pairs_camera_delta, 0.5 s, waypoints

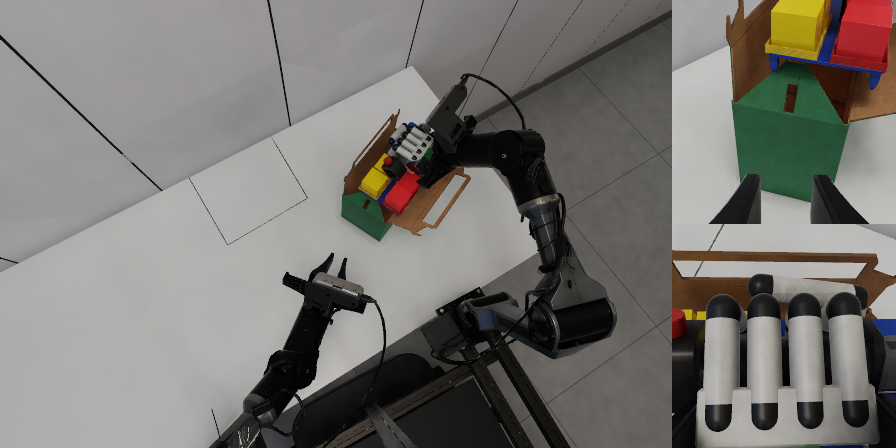R 172 -143 811, -45 -13 89, 60 -78 19, 68. L 2 78 813, 33 -73 59, 94 33 -12, 21. Camera 1038, 0 -31 -95

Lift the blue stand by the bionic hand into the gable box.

R: position x=-9 y=-2 z=-3 rotation rx=-0.7 ry=-3.2 rz=+1.1 grip=-41 | L: position x=+23 y=-15 z=-10 rotation rx=+3.7 ry=+1.3 rz=+1.3 grip=+1
